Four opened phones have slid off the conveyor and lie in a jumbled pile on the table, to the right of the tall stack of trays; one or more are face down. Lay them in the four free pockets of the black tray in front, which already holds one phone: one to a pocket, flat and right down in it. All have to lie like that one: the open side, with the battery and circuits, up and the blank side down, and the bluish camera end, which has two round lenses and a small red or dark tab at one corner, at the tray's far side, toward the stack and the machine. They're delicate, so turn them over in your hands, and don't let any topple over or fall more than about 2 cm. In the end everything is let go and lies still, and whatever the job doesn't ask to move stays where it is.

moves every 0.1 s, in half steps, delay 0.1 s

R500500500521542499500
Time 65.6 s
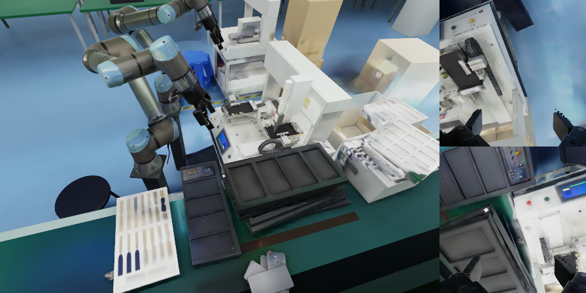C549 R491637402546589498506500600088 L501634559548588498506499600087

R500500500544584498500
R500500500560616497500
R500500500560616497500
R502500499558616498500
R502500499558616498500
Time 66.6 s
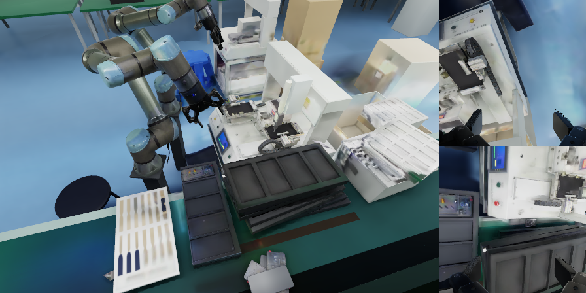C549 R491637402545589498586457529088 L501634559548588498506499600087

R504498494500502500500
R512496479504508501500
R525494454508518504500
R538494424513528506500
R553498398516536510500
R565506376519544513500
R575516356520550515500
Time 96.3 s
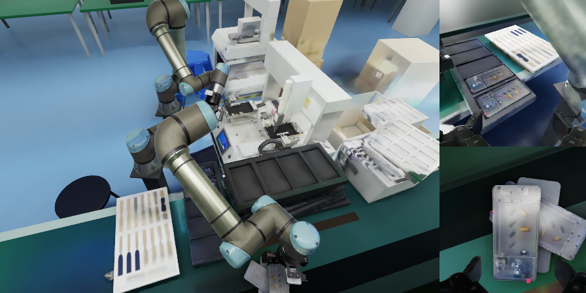C549 R553725297499600498400499507088 L476686444470561427407500537087

R496580470485502507500
R499526490
hold
hold
hold
R500500500500500500460
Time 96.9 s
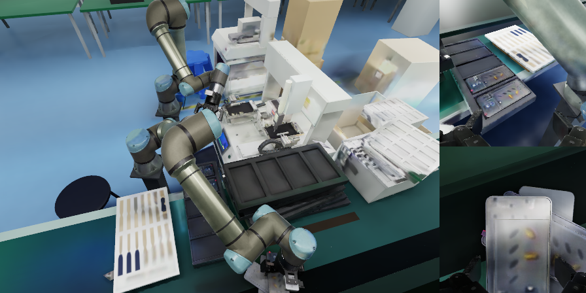C549 R553738292495599491400496508088 L476686444470561427407500537087

R500500500500500500460
R500500500500500500460
R500500500500500500460
R500500500500500500460
R500500500500500500460
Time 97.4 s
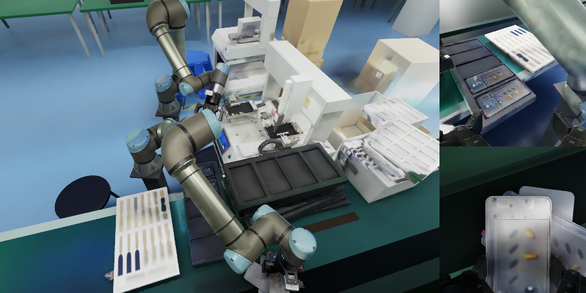C549 R553738292495599491400496508075 L476686444470561427407500537087

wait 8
R500494500
R501488502
R503466503
R504444505
R487420504497518499490
R465414503497534497490
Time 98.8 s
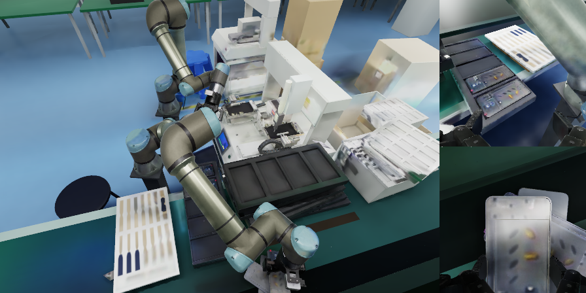C549 R553732292495599491401496509075 L476686444470561427407500537087

R431408502496546495490
R412408501496546495490
R394412505498546494490
R392416504496546495490
R386422506498546494490
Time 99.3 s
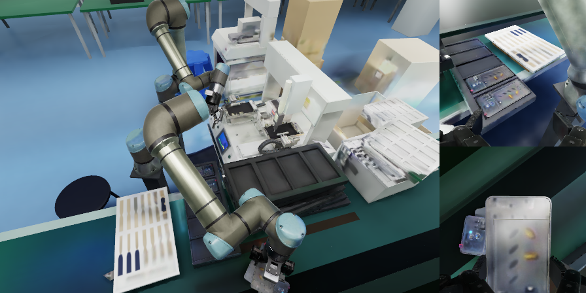C549 R536714293495599491409499542075 L476686444470561427407500537087

R390422504496546495490
R387422503496548495490
R388422505497546497490
R396430504497546497490
R409436505497546497490
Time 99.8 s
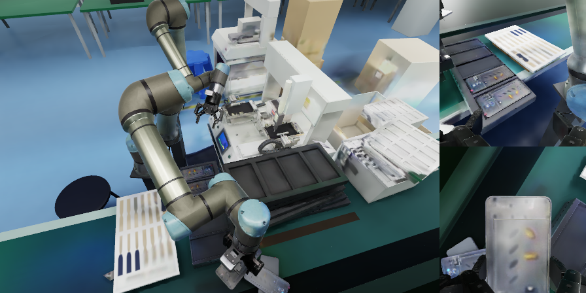C549 R511697294495599491430503571075 L476686444470561427407500537087

R446462503497530497490
R475480500499514498490
hold
hold
hold
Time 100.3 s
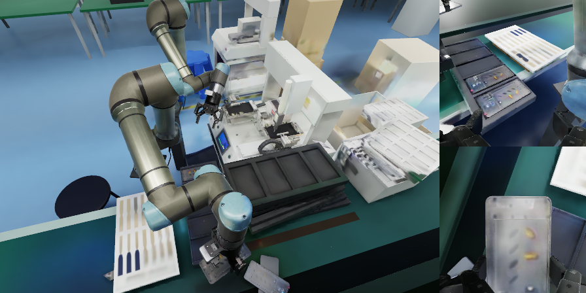C549 R502691295495599491443505582075 L476686444470561427407500537087

hold
R496502508
R484510528501506497490
R466522557501512497490
R449532588503518495490
R434544614504522494490
R424556634506524492490
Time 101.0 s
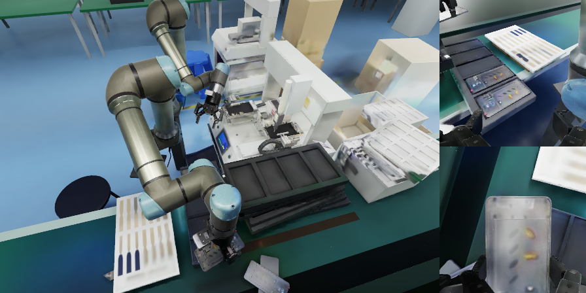C549 R496696306496600492449504586075 L476686444470561427407500537087

R418566649506526492490
R417572658506526494490
R419574659506528494490
R427572650506526494490
R438566632504522494490
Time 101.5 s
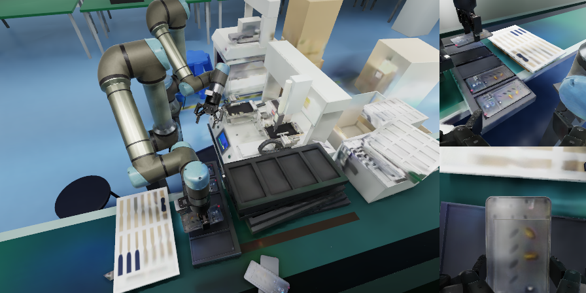C549 R478711339500600498468502595075 L476686444470561427407500537087

R452552604503516497490
R469534567501510497490
R487514530
R496504506
hold
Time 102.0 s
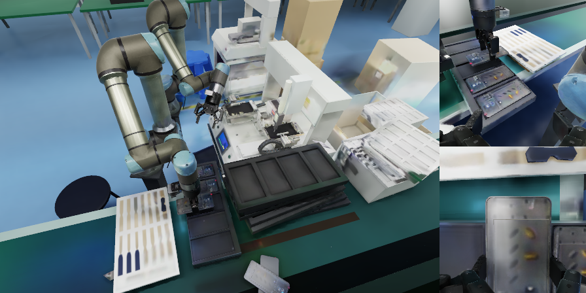C549 R469720357503600500477501597075 L476686444470561427407500537087

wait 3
R520512504
R557540513
R572552521501498502490
R549536514
R516510503
